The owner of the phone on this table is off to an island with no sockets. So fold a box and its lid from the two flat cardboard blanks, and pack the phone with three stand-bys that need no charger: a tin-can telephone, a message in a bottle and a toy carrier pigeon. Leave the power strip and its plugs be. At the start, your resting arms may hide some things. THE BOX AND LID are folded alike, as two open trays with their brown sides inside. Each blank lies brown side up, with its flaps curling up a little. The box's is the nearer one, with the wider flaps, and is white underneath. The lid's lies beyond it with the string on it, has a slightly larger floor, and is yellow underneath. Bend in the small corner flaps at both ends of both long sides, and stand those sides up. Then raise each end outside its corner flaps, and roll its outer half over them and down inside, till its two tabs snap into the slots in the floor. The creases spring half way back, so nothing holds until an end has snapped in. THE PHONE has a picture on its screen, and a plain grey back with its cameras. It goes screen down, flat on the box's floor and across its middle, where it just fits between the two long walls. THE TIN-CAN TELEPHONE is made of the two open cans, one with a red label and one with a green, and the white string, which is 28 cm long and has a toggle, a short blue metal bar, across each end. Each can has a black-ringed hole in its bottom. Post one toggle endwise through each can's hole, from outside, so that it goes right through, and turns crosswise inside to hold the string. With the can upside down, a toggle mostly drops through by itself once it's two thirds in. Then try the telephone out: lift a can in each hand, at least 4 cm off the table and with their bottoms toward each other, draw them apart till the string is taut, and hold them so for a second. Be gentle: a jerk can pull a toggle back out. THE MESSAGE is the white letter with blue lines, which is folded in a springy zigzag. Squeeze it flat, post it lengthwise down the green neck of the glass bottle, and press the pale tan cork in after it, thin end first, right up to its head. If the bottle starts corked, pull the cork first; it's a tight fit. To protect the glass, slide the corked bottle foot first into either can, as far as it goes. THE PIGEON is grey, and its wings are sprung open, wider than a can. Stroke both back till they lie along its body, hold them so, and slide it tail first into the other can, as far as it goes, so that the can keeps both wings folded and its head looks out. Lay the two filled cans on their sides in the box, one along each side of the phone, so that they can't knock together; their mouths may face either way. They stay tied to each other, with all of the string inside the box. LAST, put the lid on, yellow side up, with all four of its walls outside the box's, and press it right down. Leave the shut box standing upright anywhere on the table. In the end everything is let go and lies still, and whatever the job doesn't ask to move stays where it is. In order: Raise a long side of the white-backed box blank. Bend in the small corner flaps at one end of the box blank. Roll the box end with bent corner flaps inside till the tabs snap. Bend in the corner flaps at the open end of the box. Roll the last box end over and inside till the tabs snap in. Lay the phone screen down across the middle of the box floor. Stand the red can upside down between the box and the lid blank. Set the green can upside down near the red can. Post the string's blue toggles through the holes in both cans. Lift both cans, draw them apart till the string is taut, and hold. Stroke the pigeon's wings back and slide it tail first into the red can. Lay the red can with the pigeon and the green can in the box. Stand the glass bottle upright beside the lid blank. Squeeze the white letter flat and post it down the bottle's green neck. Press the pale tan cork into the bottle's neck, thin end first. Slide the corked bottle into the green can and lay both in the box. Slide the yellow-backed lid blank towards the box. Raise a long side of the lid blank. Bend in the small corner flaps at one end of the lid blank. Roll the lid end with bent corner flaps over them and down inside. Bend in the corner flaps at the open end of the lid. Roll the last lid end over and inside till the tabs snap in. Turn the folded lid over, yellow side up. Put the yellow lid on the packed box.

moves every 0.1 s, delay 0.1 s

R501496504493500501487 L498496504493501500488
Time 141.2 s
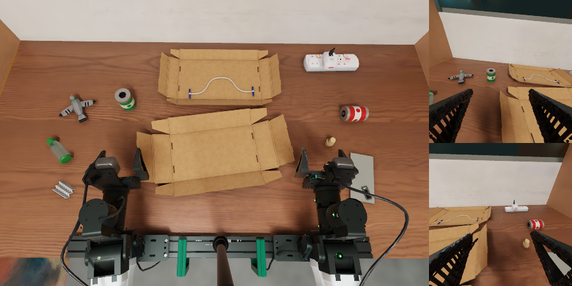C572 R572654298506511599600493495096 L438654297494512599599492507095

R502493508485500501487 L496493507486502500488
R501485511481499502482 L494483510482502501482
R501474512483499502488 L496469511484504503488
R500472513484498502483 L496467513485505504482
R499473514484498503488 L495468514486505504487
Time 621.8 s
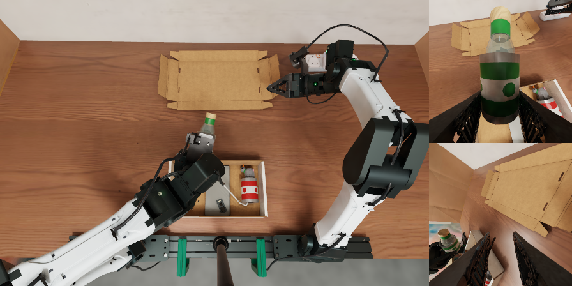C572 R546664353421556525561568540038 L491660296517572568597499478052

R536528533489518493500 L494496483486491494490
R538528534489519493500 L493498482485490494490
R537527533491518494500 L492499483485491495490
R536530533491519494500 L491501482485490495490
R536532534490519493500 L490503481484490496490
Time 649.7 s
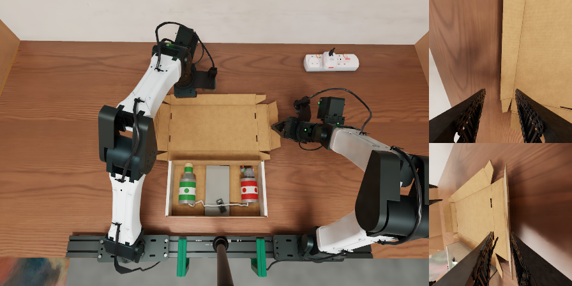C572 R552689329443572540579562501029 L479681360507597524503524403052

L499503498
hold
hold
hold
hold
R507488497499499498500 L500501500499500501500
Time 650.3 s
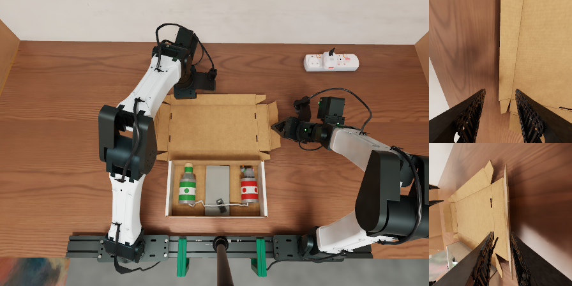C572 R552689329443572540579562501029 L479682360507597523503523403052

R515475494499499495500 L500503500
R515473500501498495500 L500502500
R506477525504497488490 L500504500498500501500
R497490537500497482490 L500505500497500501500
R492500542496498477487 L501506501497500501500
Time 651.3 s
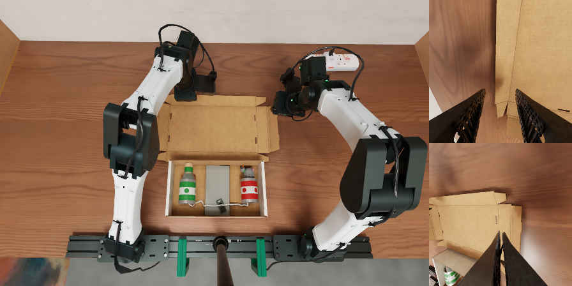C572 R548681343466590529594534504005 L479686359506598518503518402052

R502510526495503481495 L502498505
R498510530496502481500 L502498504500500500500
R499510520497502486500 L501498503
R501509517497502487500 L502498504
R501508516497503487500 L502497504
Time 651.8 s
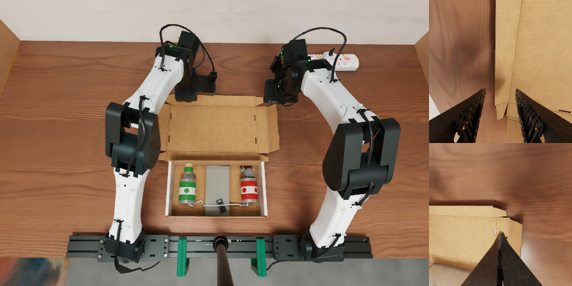C572 R547681352482596523598518504000 L479687359505598517503517401052

R499509518498502488500 L502497504
R498510514498502489500 L501497504
R499511512497502490500 L501498503500500500500
R500510512497502490500 L501498503
R499510512498502490500 L501498504
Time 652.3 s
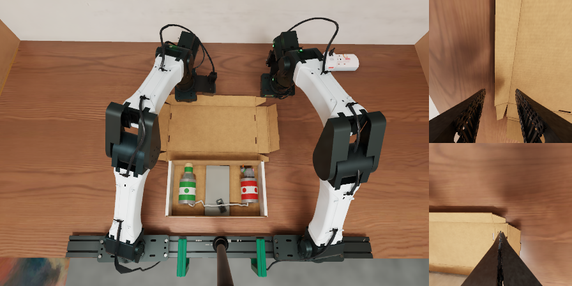C572 R546681357490597521600509504000 L479688359505598516503516401052

R499510511498501490500 L502497504
R499510508498501492500 L502496505
R500510506498502493500 L502495505
R501510503498502494500 L502496504
R501510503499502495500 L502496504
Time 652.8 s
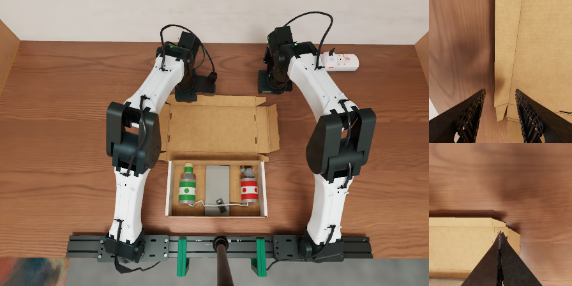C572 R545681359495598521600505504000 L479688359505599516503516401052

R500511502499502495500 L501496504
R500511502499501495500 L502496504
R500511502498501495500 L501496504
R500511502498501496500 L501496504
R500511502499501496500 L502496504
R500511502499501496500 L501496503
R500511502498501495500 L501496504
R500511501498501495500 L501496503
R500511502499501496500 L501496503
R500511502499501496500 L501496503
R500511501498501496500 L501496503
R500511501498501496500 L501496503
R500511501498501495500 L502496504
R500511502498501496500 L502497503
R500511502498501496500 L501497503
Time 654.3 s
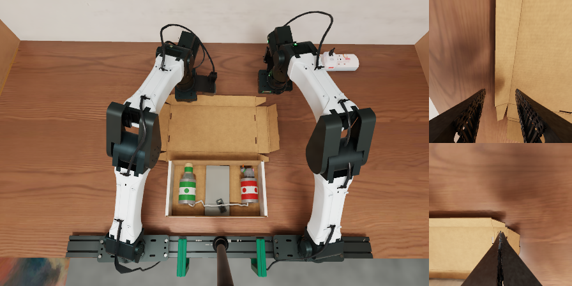C572 R546681359495598521600504504000 L479688359505598516503516401052

R500511502498501496500 L501497503
R500511502498501496500 L501497503
R500511502498501496500 L501497503
R500509500499501496500 L501497503
R499505500500501497500 L501497503
L501497503
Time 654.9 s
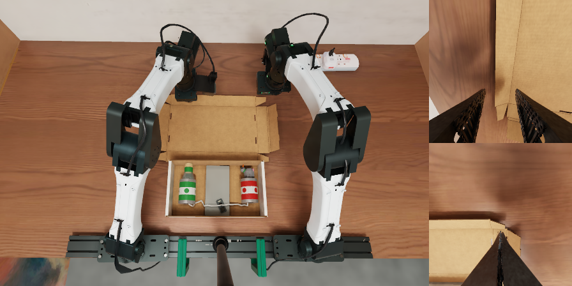C572 R545683359498598519600502503000 L479688359505598516503516401052

L501497503
L501498502
hold
hold
hold
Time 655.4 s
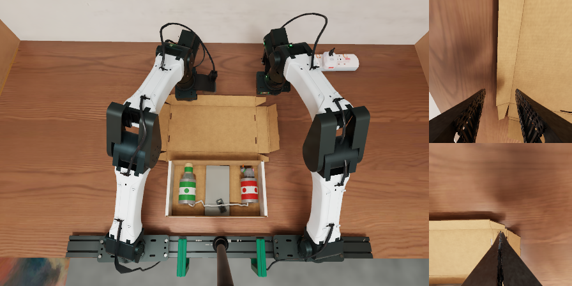C572 R546683359499598519600501503000 L479687360505598517503517401052

hold
hold
hold
L500504501498501501500
L499507501496502502500
L498511501496503502500
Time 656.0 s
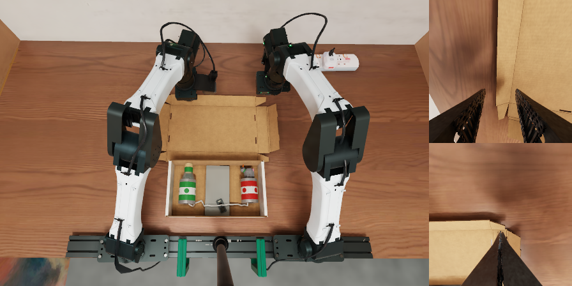C572 R545683360499598520600501502000 L479688360505599515502515401052

L498512501496503502500
L498510501496503502500
L498509502496502502500
L498510502497501502500
L498510502497501501500
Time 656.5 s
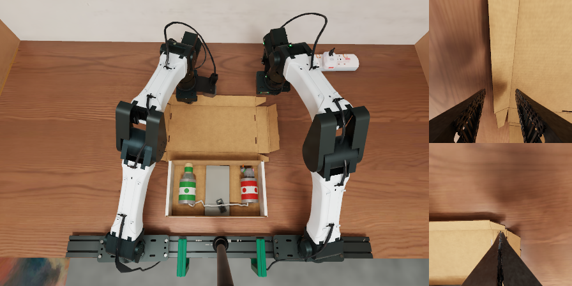C572 R545683360499598520600501502000 L479692359503600508499508400052

L498507501
L498506502
L499505501499500501500
L499505501
L499507500
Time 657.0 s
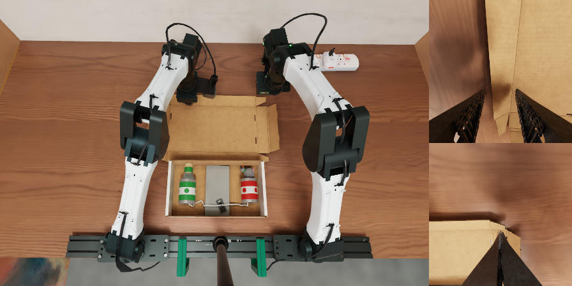C572 R545683359499598520600501502000 L479695360502600505498505400052

L499509500
L499508499
L499508498
L498508497
L498508497
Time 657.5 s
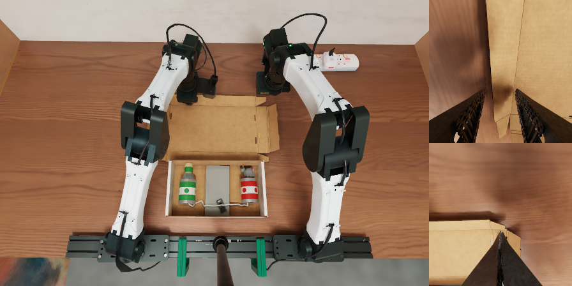C572 R545684359499598520600501502000 L479696360502600505498505400052

L498508497
L498508497
L498507497
L498506497
L498506497
L498506496
L498506497
L498506496
L498505497
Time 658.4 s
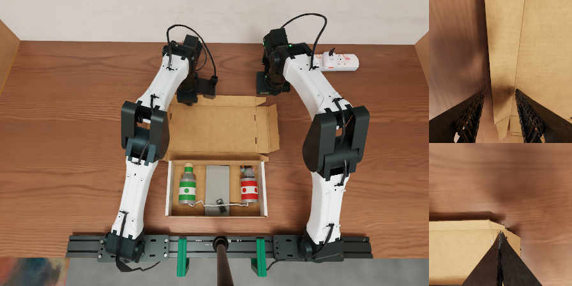C572 R545684359499598520600501502000 L479697360502600505498505400052

L498505497
L498505497
L499505497
L498505497
L498505497
L498505497
L498505497
L498505497
L498505497
L498505497
L499505497
L498505497
L498504497
L500504495497500501487
L501503493497501501487
L502502495497501501489
L502501496498501501495
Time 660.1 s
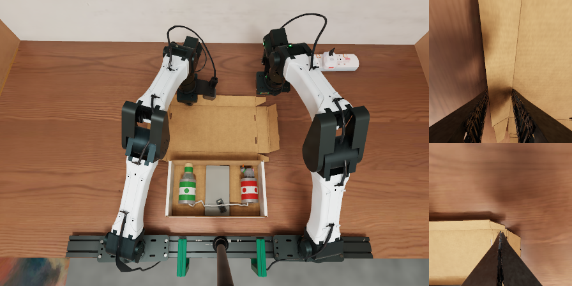C572 R545684359499598520600501502000 L478698359501600503498503400037

L502500498499501501494
L502500498
L502500498499501501493
L502500497499501501494
L502500496499501501491
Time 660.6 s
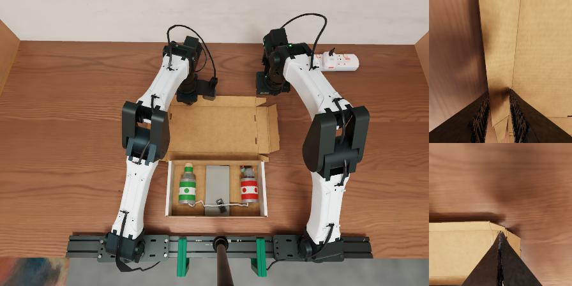C572 R545684359499598520600501502000 L478697359501600502498502400030

L502500496498501501493
L502500494498501501488
L502501494498501501491
L502502493498501501487
L502503491498501501488
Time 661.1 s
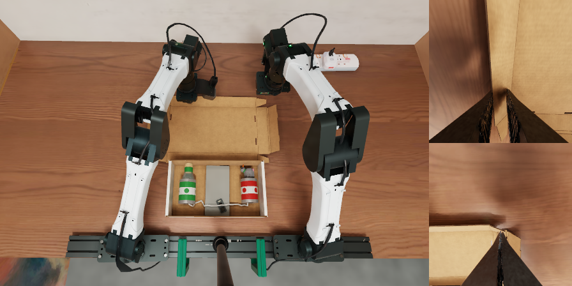C572 R545684359499598520600501502000 L478696358501600501499501400019

L501504488497501502482
L501507488498501502486
L502510492499501502493
L501510493498501503500
L501510493498501503500
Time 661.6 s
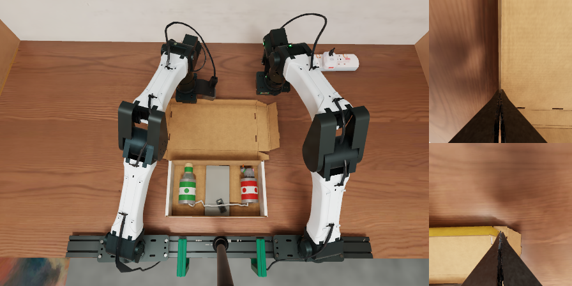C572 R545684359499598520600501502000 L479694356503600501499501400003

L500510494498501503500
L500510493498501503498
L500510493498501503498
L500510493497501503498
L500510493497501503498
L500510494498501503498
L500510494498501503498
L500510493497501503498
L500510493497501503498
L499504497498501503498
L499497500
L500497502
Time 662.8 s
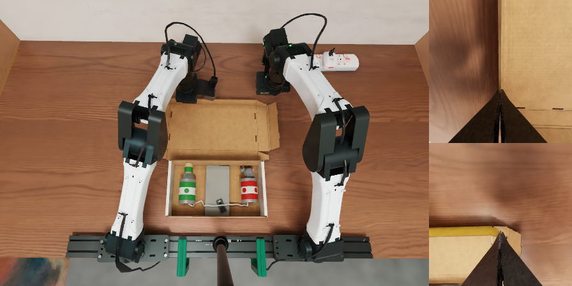C572 R545684359499598520600501502000 L479694356502600500499500400003

L500498502
L500498502
L500498502
L500498502
L500498502
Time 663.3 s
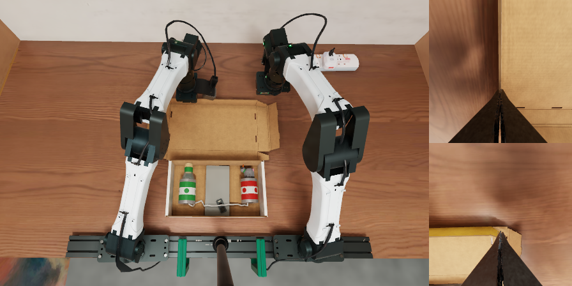C572 R545684359499598520600501502000 L479694356502600499498499400003

L500498501
L500498501
L500498501
hold
L500498501
L500498501
hold
hold
L500498501
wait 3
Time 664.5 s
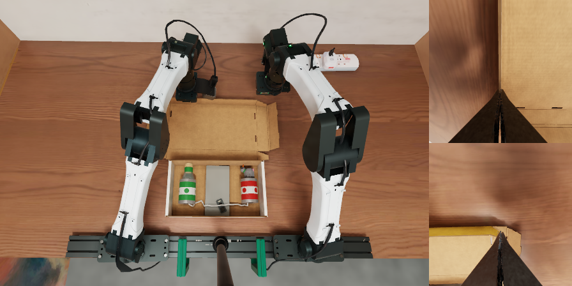C572 R545684359499598520600501502000 L478693356501600500498500400003

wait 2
R501512500500503500500
R501524500500505500500
R501530493499505500500
R500531487498503499500
R497519478497502499500
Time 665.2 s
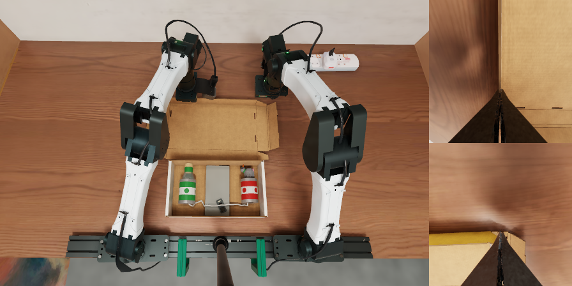C572 R545692358499598520600501499000 L478693357501600500498500400003

R494504474
R490492476
R485484482504501500500
R480483490505502500500
R478487493504502500500
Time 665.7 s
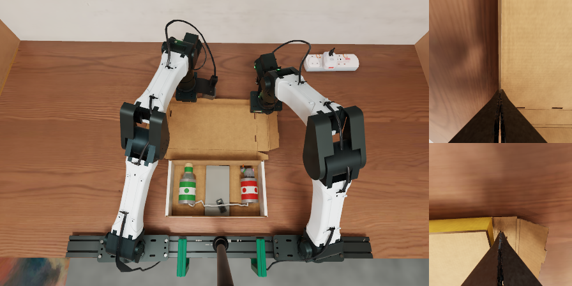C572 R541696348499599517600501500000 L478693357501600500498500400003

R485489498503502500500
R493490500503502500500
R504476500503502500500
R510462497503502500500
R514460484501501504500
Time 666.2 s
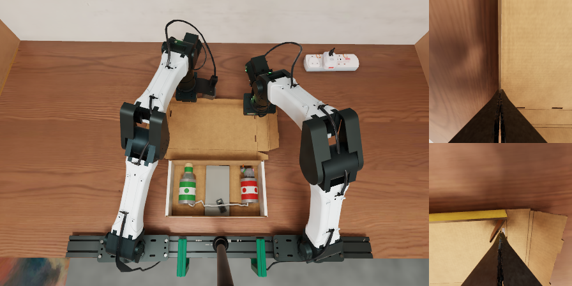C572 R537695346500599516600500499000 L478693357501600500498500400003

R516464476501500509500
R517476472499500510500
R515487467496499513500
R512494464495497515500
R510495461495496518500
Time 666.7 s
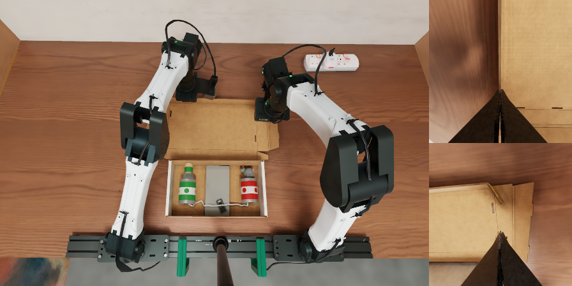C572 R544686332490599512599510497000 L478693357501600500498500400003

R506493474498497515500
R504492474499496515500
R504493470498496516500
R508493462497496518500
R505492474499497515500
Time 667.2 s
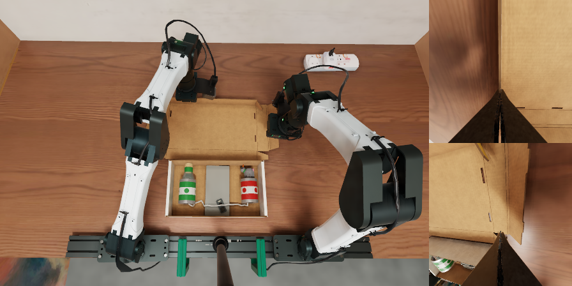C572 R548687318473596505596527496000 L478693357501600500498500400003

R504495473499496515500
R504498468498496516500
R507501464497496517500
R502509477499496515500
R497518490501496512500
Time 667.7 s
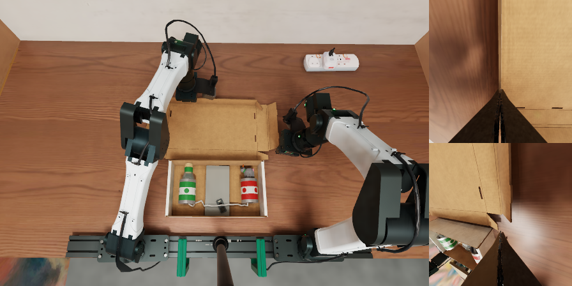C572 R552689305457590499590542495000 L478693357501600500498500400003

R492524497502497509500
R491529497500498508500
R483518495498499504500
R476506496498499501500
R473492499498500492500
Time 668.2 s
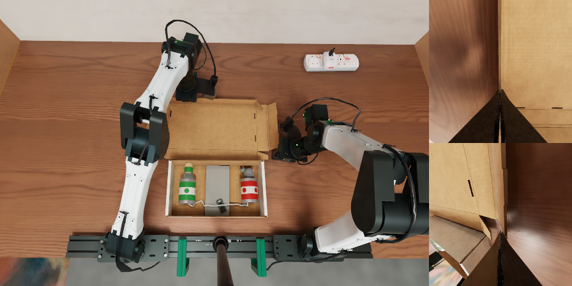C572 R548697305453588500588547500000 L478693357501600500498500400003

R477485501498502484500
R481482506500504477500
R483481514504505474500
R484487515504506473500
R483491513504506473500
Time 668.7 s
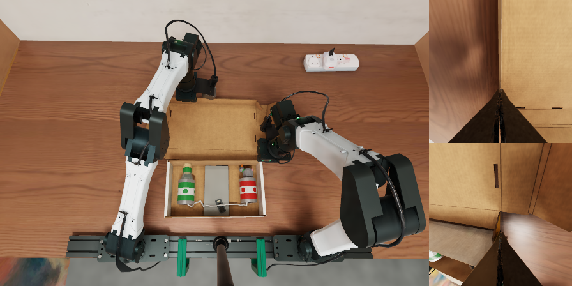C572 R538694302479598496598521502000 L478693357501600500498500400003

R488494513504506482500
R495498510503506490500
R503487508501506496500
R505474507501503498500
R505465509
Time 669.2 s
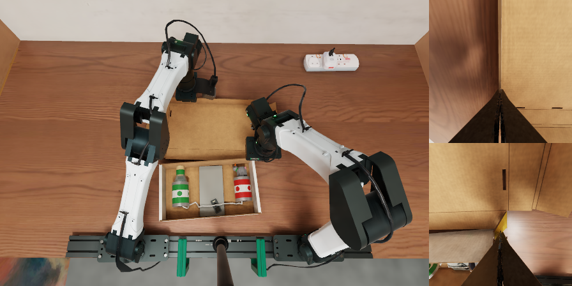C572 R535691302494600495600506499000 L478693357501600500498500400003

R505458512504501500500
R503465514506501501500
R503477515506501501500
R504488510504501500500
R504490508503501499500
